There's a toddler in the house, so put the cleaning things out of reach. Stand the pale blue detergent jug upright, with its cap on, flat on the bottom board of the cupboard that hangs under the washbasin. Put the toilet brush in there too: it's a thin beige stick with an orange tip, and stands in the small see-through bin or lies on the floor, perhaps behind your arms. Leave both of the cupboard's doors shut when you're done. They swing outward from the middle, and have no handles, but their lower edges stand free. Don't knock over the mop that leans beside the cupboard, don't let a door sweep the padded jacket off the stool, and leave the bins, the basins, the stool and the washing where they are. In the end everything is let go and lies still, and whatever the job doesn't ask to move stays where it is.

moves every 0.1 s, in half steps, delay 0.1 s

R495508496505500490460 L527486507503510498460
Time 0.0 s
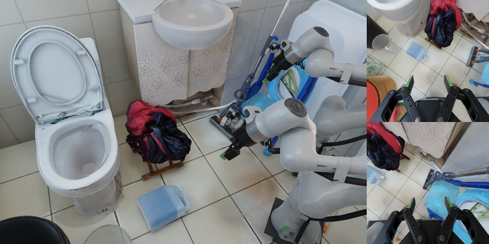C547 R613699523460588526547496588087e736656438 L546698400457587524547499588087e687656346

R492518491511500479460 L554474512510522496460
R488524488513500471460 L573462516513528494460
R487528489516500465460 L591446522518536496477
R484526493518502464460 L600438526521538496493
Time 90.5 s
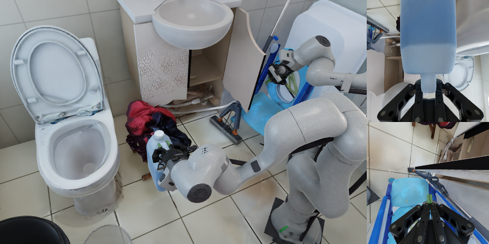C547 R618706525461586531444450566000e740662435 L486699407465544583408499461027e620630373

L507364557503506498490
L493364558502508499490
L484362559502508499490
L481372561503508501490
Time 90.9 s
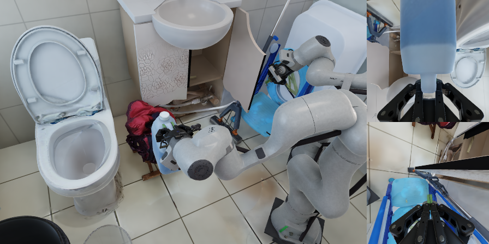C547 R618706525461586531444450566000e740662435 L490683418470543585405500467027e625629376

L483380564504508500490
L489398566504506500490
L491412566504504500490
L488434545
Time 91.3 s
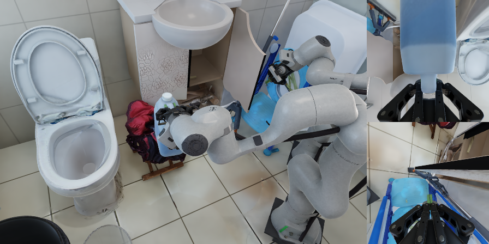C547 R618706525461586531444450566000e740662435 L491670431477542588403499475027e626629377

L491444547503500498490
L495450550503500498490
L492454540
L497458549504496500490
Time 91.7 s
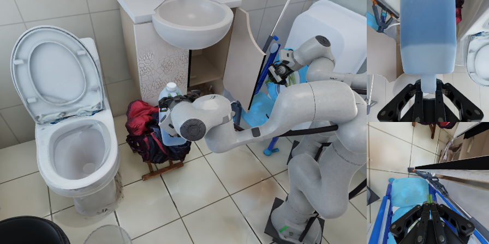C547 R618706525461586531444450566000e740662435 L494666441482542589402500480027e626629378

L499462557504496500490
L495462550504492502490
L501468556505492501490
L505472558505490501490
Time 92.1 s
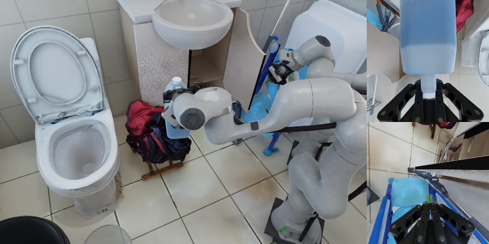C547 R618706525461586531444450566000e740662435 L499666453487543589401500486027e627629379

L507474557507490500490
L510478562510488501490
L514478564510488501490
L511478561510488501490
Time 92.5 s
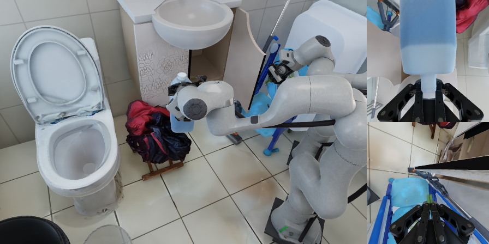C547 R618706525461586531444450566000e740662435 L504668463490544589401500489027e628629380

L513478560508488502490
L511476561511488503490
L509474558511488503490
L509474560511490503490
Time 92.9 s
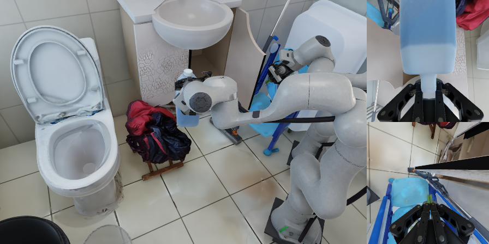C547 R618706525461586531444450566000e740662435 L511672477492543590400501491027e630630382

L511474564509490504490
L506474560509490504490
L508472563509490504490
L509472565509490504490
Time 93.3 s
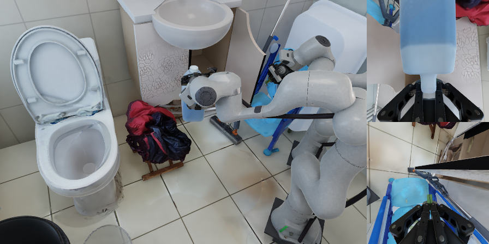C547 R618706525461586531444450566000e740662435 L517674487494543590400501493027e631630383

L504472561511490503490
L509470560511490503490
L511468561511488503490
L508468556511488503490
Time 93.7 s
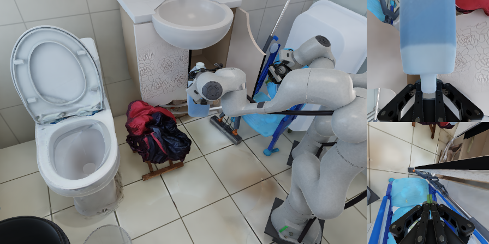C547 R618706525461586531444450566000e740662435 L525677498496543590400501495027e632630385

L514464554511488503490
L522462555511488503490
L518458548511486503490
L525454545509484504490
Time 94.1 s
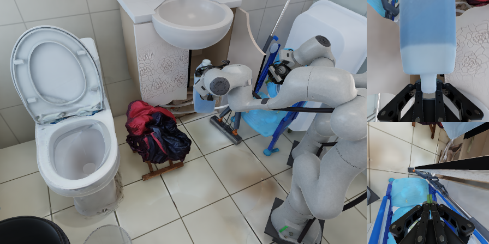C547 R618706525461586531444450566000e740662435 L533678508496542591400501495027e633630386

L532450541508484502490
L531446535508482502490
L538442531508482502490
L540438527508480502490
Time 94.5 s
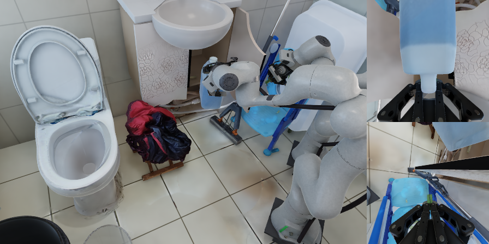C547 R618706525461586531444450566000e740662435 L543679516496542591400501495027e636630386

L540436523509480504490
L521436511509480504490
L511436507509482504490
L501436502509482504490
